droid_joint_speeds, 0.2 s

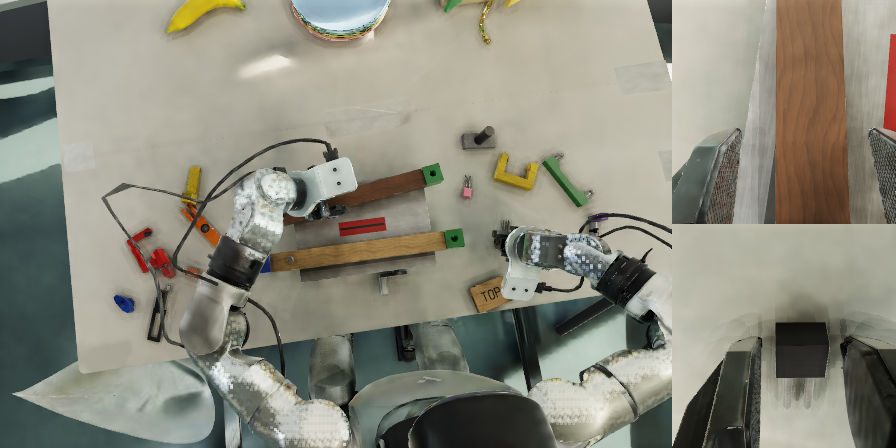R joints -72 -82 89 -14 -37 -25 48, 244 -217 16, 18 -5 -98, 22 97 -1, 27. L joints -71 55 -54 15 -37 30 -62, 336 75 113, 10 -63 -77, -99 -16 0, 45. Camera 176 101 833, 16 -2 -99, -10 -99 0

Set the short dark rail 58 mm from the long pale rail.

[0.01, 0.00, 0.00, 0.01, 0.00, 0.01, -0.03, 0.65, 0.05, -0.07, -0.02, 0.03, 0.02, -0.03, 0.07, 0.43]
